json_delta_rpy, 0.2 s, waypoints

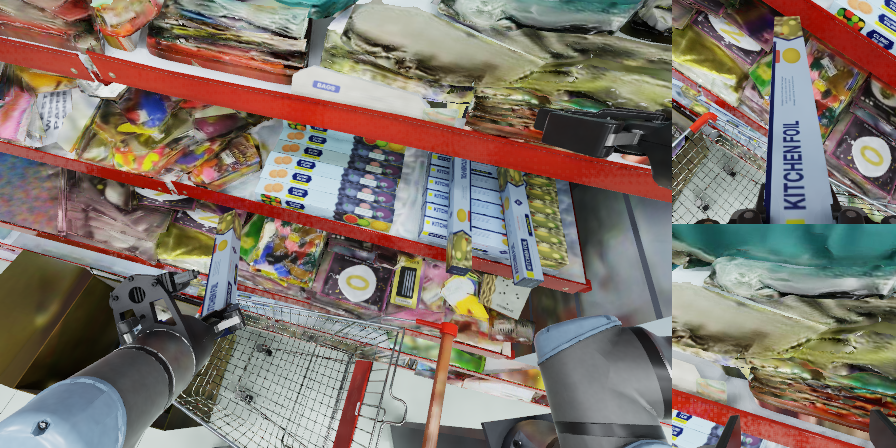R 374 -313 1450, 85 2 -53, 0 -100 -3, 87. L 282 135 1143, 51 -11 -85, 18 -96 23, 38. Camera 130 -12 1675, 50 -10 -86, -11 -99 5

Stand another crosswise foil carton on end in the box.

{"left": {"position": {"x": 31.8, "y": 91.6, "z": -53.8}, "rotation": {"roll": -3.3, "pitch": 17.6, "yaw": 13.9}, "grip": 0.00}}
